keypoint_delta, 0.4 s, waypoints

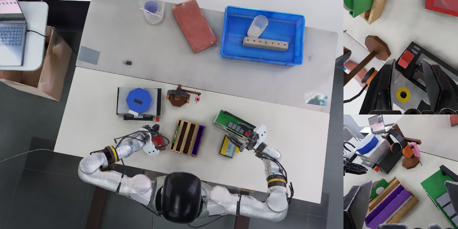R 242 1150 129, -73 30 61, 67 49 56, 77. L -71 1248 151, 38 81 45, -83 51 -22, 26. Camera 1333, 0 99 16, 100 0 0

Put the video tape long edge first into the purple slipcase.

R500500500497497498503502503 L467536473528452559504418567
